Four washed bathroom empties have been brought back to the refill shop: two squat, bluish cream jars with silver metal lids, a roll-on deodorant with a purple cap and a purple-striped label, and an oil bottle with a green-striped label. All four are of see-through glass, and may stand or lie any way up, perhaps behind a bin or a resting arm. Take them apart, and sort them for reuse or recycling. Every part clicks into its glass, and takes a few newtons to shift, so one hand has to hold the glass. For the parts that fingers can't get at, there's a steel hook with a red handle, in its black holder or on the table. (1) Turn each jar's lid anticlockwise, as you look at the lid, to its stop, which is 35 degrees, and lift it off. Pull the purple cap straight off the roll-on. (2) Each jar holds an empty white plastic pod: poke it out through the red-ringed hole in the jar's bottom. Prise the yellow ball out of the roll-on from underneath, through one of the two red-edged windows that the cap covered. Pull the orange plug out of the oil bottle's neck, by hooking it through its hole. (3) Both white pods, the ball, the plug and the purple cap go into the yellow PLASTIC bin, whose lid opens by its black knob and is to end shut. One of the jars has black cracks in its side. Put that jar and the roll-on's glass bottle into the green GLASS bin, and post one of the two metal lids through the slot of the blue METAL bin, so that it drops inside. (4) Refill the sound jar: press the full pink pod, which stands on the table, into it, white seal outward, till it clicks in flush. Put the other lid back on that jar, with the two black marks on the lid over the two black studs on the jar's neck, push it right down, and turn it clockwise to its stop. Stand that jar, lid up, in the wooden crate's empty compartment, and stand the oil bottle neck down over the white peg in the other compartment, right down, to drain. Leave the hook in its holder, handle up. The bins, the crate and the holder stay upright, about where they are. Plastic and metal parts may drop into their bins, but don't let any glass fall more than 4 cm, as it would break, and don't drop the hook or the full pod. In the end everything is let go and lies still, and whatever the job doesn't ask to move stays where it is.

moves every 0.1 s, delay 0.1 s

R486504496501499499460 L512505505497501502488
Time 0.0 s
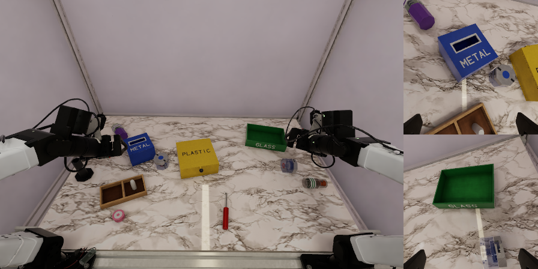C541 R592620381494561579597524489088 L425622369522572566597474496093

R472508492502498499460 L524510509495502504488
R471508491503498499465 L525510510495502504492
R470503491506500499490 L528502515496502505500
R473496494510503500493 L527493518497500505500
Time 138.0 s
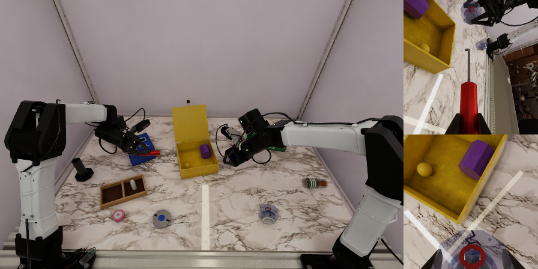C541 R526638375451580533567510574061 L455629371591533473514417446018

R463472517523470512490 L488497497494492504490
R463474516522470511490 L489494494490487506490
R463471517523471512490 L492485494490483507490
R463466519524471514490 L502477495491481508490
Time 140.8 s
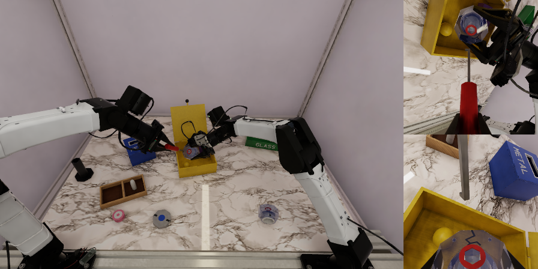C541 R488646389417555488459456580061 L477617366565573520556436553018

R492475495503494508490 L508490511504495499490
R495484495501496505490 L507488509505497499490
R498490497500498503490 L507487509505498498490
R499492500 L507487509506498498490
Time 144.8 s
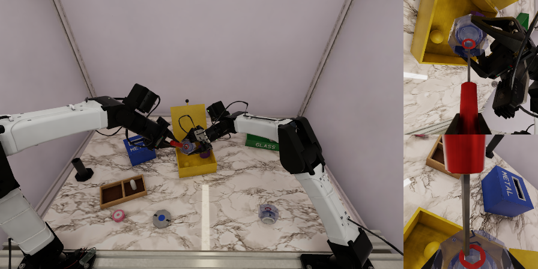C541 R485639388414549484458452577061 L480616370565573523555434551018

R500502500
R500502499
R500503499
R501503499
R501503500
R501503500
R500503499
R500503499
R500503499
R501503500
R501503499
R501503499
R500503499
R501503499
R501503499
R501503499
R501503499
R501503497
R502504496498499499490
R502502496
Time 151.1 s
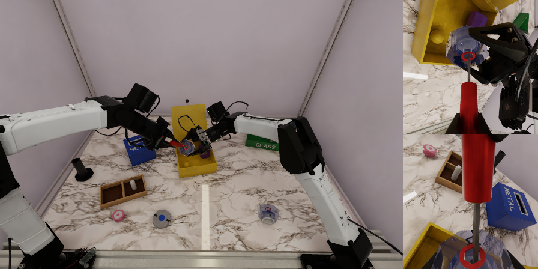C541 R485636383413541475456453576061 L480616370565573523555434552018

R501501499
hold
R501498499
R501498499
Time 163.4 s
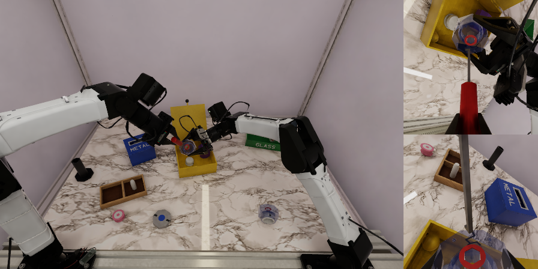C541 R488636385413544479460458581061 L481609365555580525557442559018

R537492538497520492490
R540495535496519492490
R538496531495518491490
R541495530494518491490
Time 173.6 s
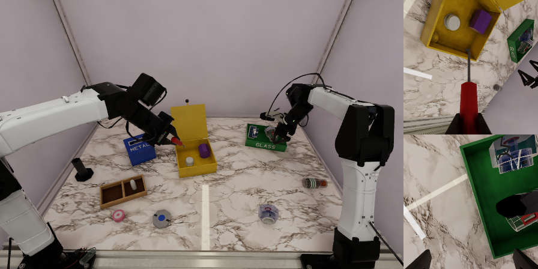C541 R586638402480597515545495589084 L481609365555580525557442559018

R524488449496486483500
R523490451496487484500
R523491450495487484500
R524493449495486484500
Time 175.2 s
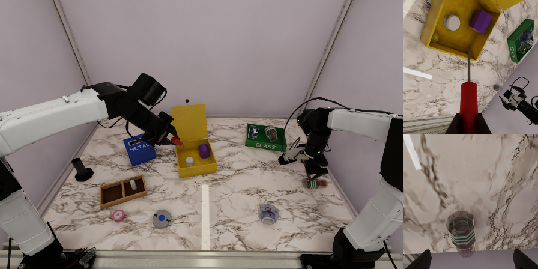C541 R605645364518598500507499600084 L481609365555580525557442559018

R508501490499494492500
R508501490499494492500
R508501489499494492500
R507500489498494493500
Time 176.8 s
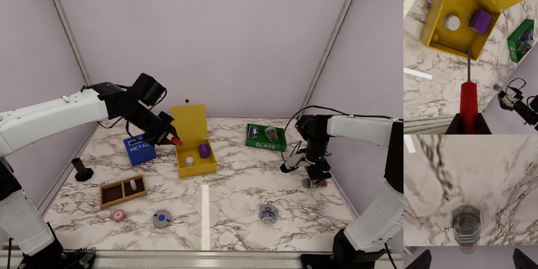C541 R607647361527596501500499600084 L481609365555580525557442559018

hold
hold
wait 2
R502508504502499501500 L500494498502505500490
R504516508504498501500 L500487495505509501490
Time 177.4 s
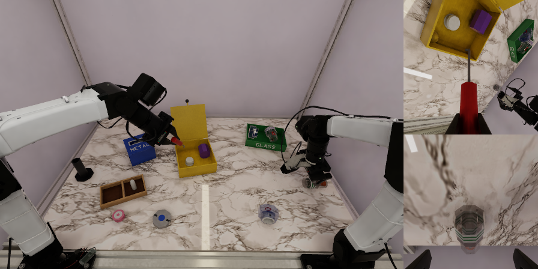C541 R607647361527596500500500600084 L481609365555580525557442559018

R507525508504498501500 L502484498508515502490
R508529512505499501500 L504481501511519503490
R510532509503501501500 L508479506513523503490
R511536504500502501500 L512485509512525503490
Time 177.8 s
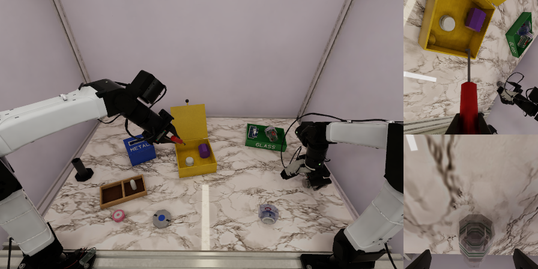C541 R609655359527596501498499600084 L483604366557578525566438543018

R508529503 L513493511511526504490
R505520504 L513498513511526505490
R502510508 L511502516511523504490
R502507508 L511503518510521503490
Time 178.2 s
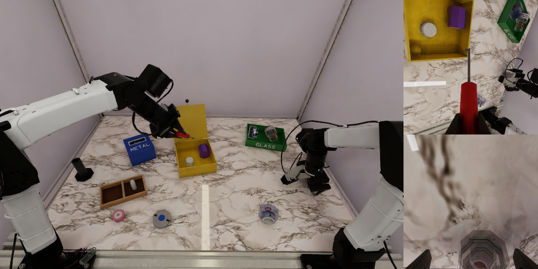C541 R610659359527596500499501600084 L488605371558579520576438521018

R502507505 L506501512507515502490
R502507505 L503498508505511500490
R501507504500501501460 L499495502502507499490
R500506502500500501460 L498492501501504498490
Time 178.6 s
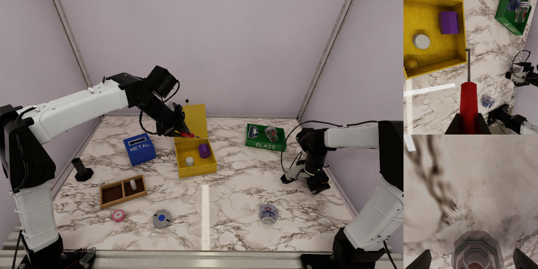C541 R611660360527596500499500600071 L490607373558579518579439512018

R499502501500500501460 L497492502501503498490
R499500501501500501460 L497492502
R500500499500500500460 L498492502
R500500499500500500461 L499493501
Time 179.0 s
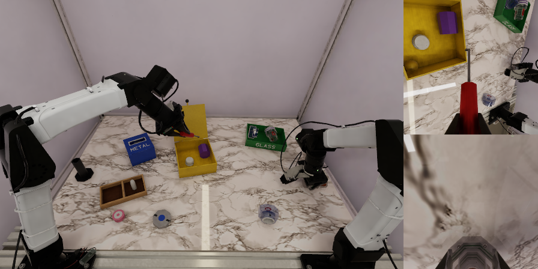C541 R611661360526597500499500600040 L489606374559579518578439510018

R500500499500500500461 L501496499
hold
R500497493497500500490
R500495487495500500490
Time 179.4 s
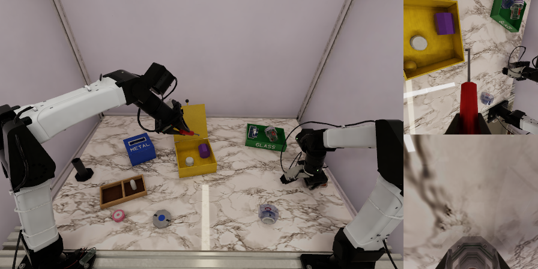C541 R611661360526597500499500600040 L489605373560578517578438509018

R500482494498500500490
R500470500501500500490
R497461502500505503490
R495454507502509506490
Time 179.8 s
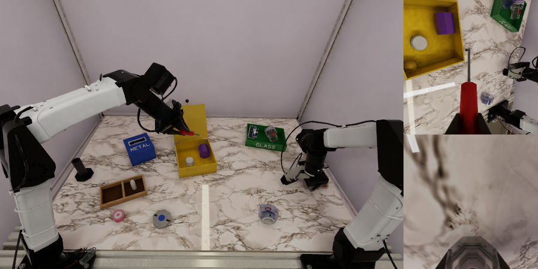C541 R610659358525597497499503600040 L489605373560578517578438509018

R487454510502515509490
R480458505499520511490
R473463502496523512490
R468468502494525513490
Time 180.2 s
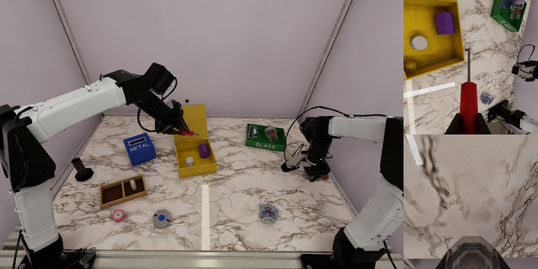C541 R607648363515599497512501599040 L489605373560578517578438509018

R465477501492526513490
R461482500490527513490
R459483501489527512490
R458482503489527512490
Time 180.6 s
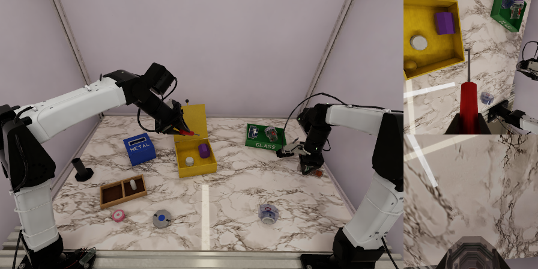C541 R598644366502599489534510594040 L489605373560578517578438509018

R458482505489528511490
R457483504488528511490
R457483504488528510490
R456484504487528510490
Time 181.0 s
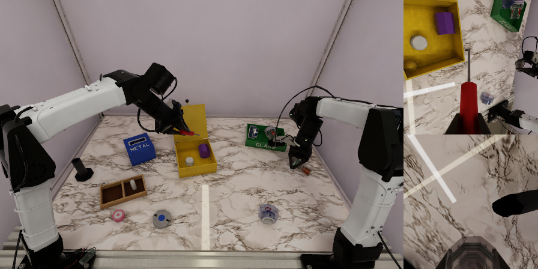C541 R588641370489598483553520582040 L489605373560578517578438509018

R456484504486528510490
R456484505485528510490
R456484505485528509490
R455483505484528509490
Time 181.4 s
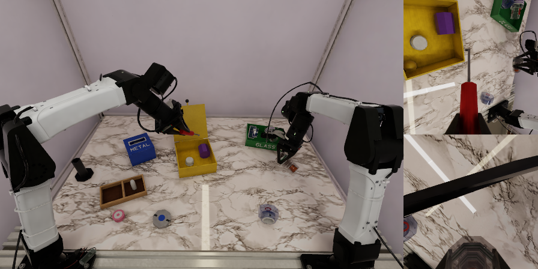C541 R578640374476595478568532565040 L489605373560578517578438509018

R455483505484528509490
R454483505483528510490
R454483505483527510490
R454483505482527510490
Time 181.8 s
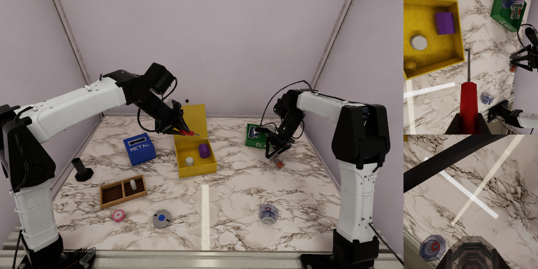C541 R568639377464590474579544544040 L489605373560578517578438509018

R453483506482527510490
R453483507481527510490
R453483508481526510490
R452482509481526511490
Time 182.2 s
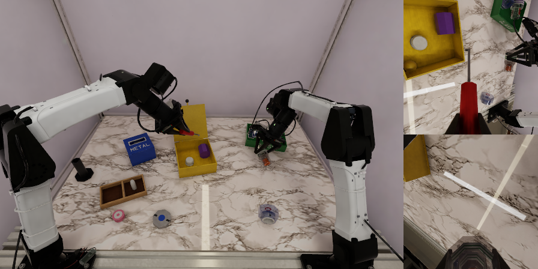C541 R557638382453584473583553519040 L489605373560578517578438509018

R451482508480525511490
R451481509480525512490
R449481512481525513490
R449482513481524513490
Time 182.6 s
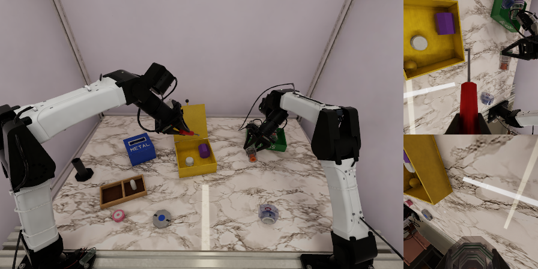C541 R547638385441576472580559491040 L489605373560578517578438509018

R448482516481524514490
R447481518481523515490
R447481518482522515490
R447480518482521516490
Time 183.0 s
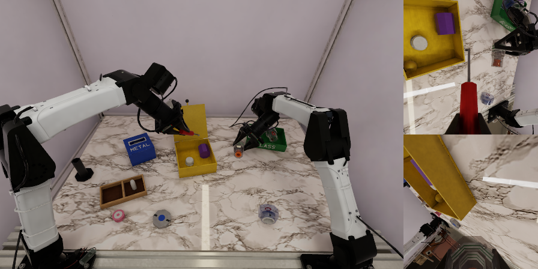C541 R535639389431567474571560465040 L489605373560578517578438509018

R448479518483519516490
R448479518484518517490
R450482516484516516490
R451484514484514516490
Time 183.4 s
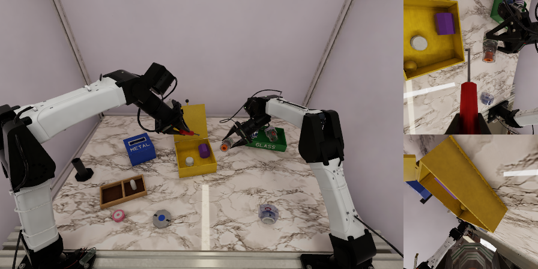C541 R524637394421558480558560445040 L489605373560578517578438509018

R454485512485512516490
R457485511486510515490
R465485508489507513490
R469483507492504512490
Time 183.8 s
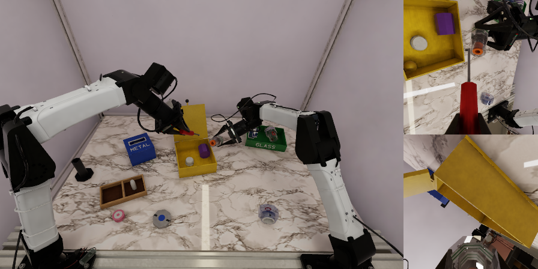C541 R514638398414549485544556430040 L489605373560578517578438509018

R473483505493503512490
R475485503494501511490
R477486500495500510490
R478486499496499509490
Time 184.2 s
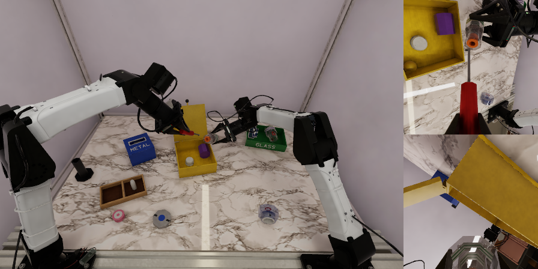C541 R511638400412545487538554425040 L489605373560578517578438509018

R478485498497499509490
R478485498497499509490
R478486497497498509490
R481486497498498509490
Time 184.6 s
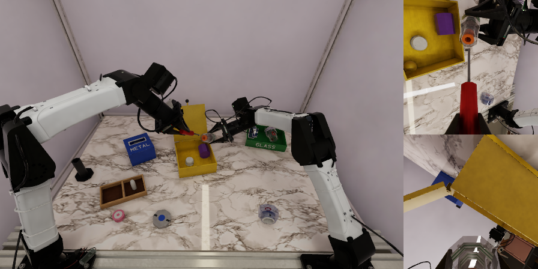C541 R508638401410543488535553423040 L489605373560578517578438509018

R484486496498497508490
R487485495499497507490
R488484495500496507490
R488484494500496507490
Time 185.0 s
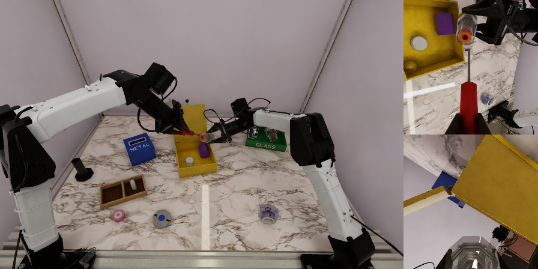C541 R507638402410542489534552422040 L489605373560578517578438509018

R488484494501496507490
R489486495501496506490
R492489496501497504490
R496492498500498503490
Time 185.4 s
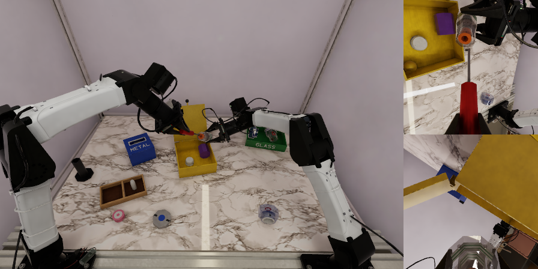C541 R504636400408537485534554423040 L489605373560578517578438509018

R499494501
R501496503
R501497504
R502497504
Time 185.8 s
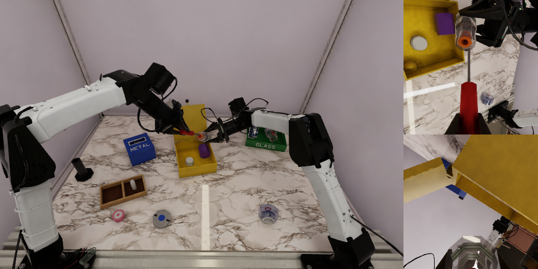C541 R504635399408536484534554423040 L489605373560578517578438509018

R501498503
R501500502
R501502500
R501502500
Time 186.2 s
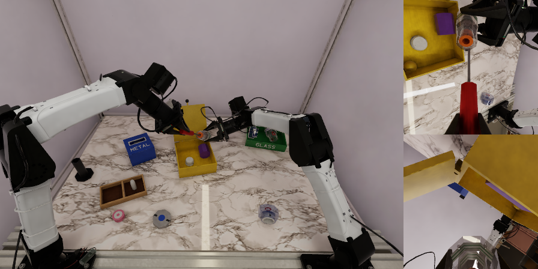C541 R503634400408535485534555423040 L489605373560578517578438509018

R501502500
R500503500
R500502500
R501502500
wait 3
L501502502
L502504504
L502504505499501500490
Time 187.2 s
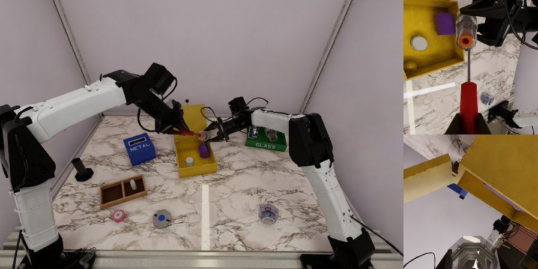C541 R503634400408536484534554423040 L489605373560578517578438509018

L502506507
L503507509
L502504509
L501498507
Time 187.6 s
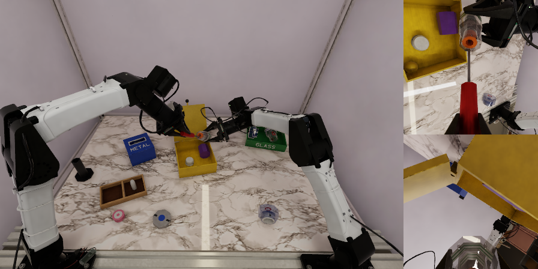C541 R503634400408536484534554423040 L490609374559580515579440511018

L501494507
L501493506
L501493506
L501493506
L501493506
L501493506
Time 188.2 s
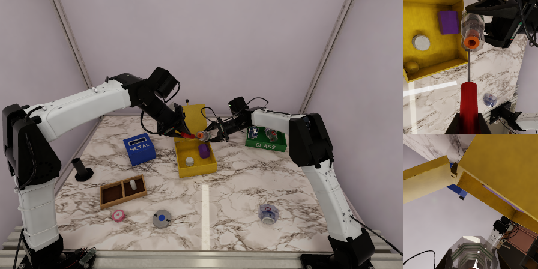C541 R504634400408536484534554423040 L490609374559579515579440511018

L501494505
L501496503
hold
hold
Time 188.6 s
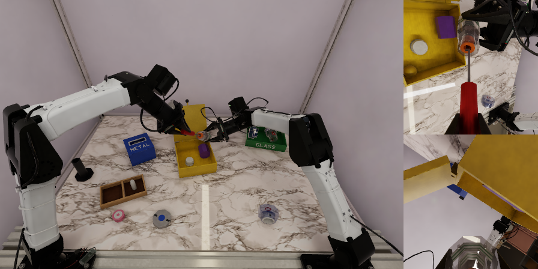C541 R504634400408536484534554423040 L490607376560578516578438509018

hold
hold
hold
L499501499497501500490
L499502499494504499490
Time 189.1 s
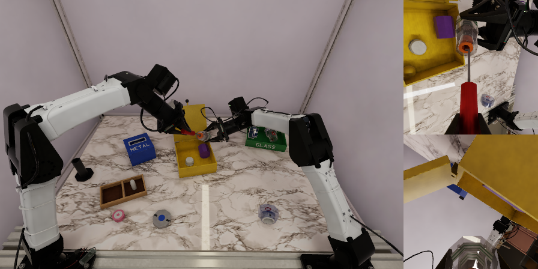C541 R504634400408536484534554423040 L490607376561578516578438509018

L498502498494503500490
L496504497494503501490
L495505494496501502490
L496505494496501502490
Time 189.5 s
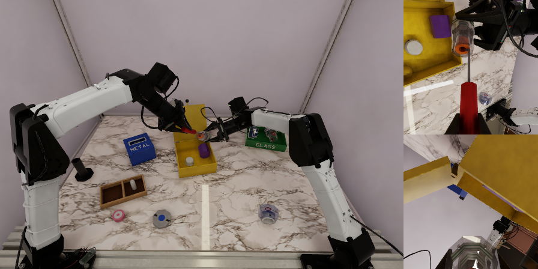C541 R504635400408536485534554423040 L491607377562577512577437508018

L496504494497500501490
L496504495497500501490
L497504496
L497503496
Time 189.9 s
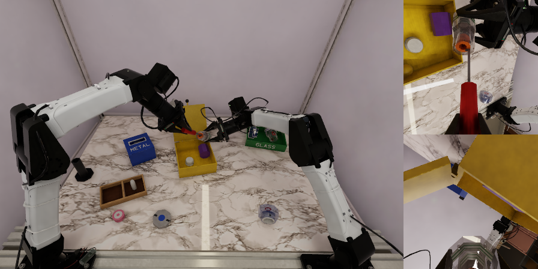C541 R504635400408536485534554423040 L491607377562578511577437509018

L497503497
L498503497
L498502498
hold
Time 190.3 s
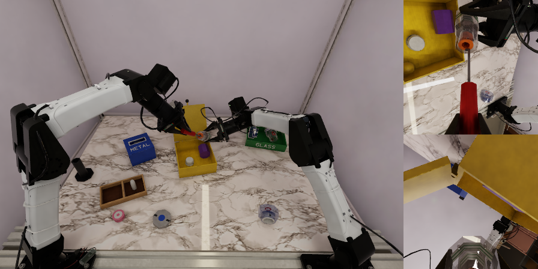C541 R504635400408536485534554423040 L490608376561578510578438510018

L500498500
L500497500
L500497500
L500497500
L500497500
L500497500
L500497500
L500497500
L500497500
L500497500
L500497500
L500497500
L500498500
L500498500
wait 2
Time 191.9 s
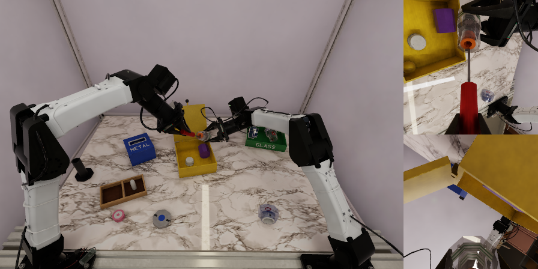C541 R504634400408536485534554423040 L490608376561578510578438510018

hold
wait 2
L501501500504498501490
L502501499508496501490
L502501499508496501490
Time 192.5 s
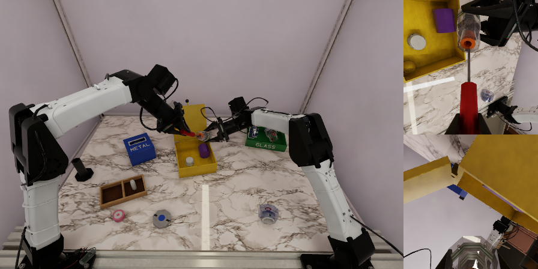C541 R504635400408536485534554423040 L489609376561578512578438510018

L503497501507497501490
L505497503505498501490
L506500503503499501490
L505501502
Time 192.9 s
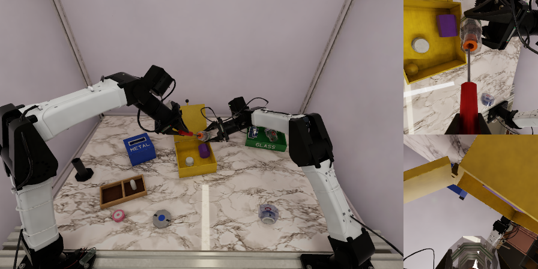C541 R504635400408536485534554423040 L488608376561578516577437510018

L505501502
L505501501
L504501502
L503501502
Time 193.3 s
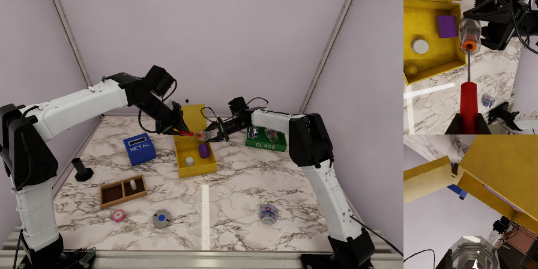C541 R504634400408536485534554423040 L489608375560578517578438509018

L501501503
L501501502
L501501502
L501501502
L501501502
L501502501
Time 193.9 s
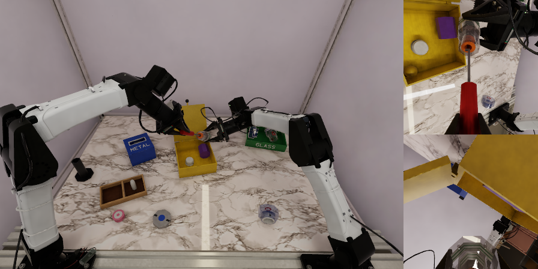C541 R504634400408536485534554423040 L489607376560578518578437509018

L501503501
L500503500
L500502500
hold
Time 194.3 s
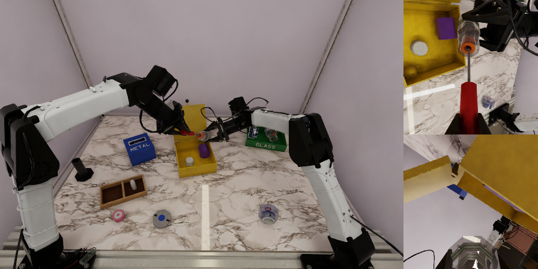C541 R504634400408536485534554423040 L490608376560578518578438509018

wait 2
L500500500497503499490
L500499501495505498490
L500499500494505498490
L497502496495504500490
